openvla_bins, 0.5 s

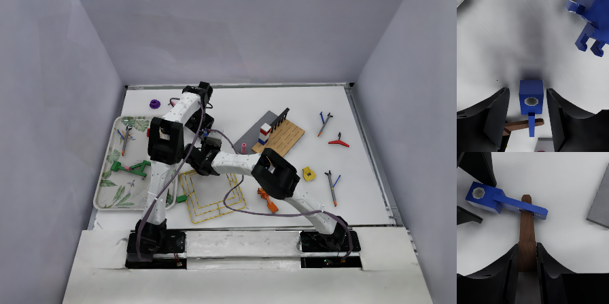R -64 -15 1093, 19 -55 81, 96 26 -5, 20. L -110 -87 1135, -14 38 91, 57 -73 39, 46. Camera 959, 0 -50 -87

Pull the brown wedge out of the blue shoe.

128 128 128 128 128 128 0 128 127 128 127 128 128 75
